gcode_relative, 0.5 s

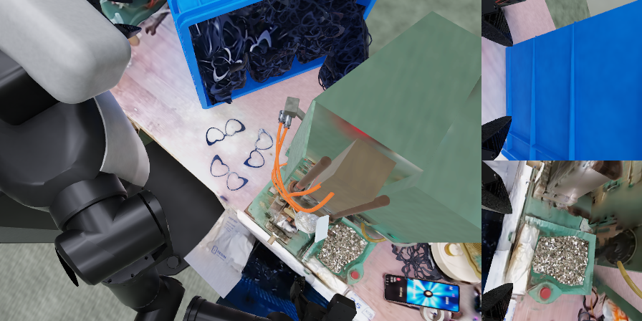R 268 -548 118, 50 28 -82, 48 -87 0, 92. L 267 341 254, 79 -21 -58, -26 -97 0, 92. Camera 152 -336 1059, 14 20 -97, 82 -57 0

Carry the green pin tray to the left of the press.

T1 G91 G1 X20.2 Y-24.2 Z16.4 A4.6 B-9.5 C-16.7 S75.3
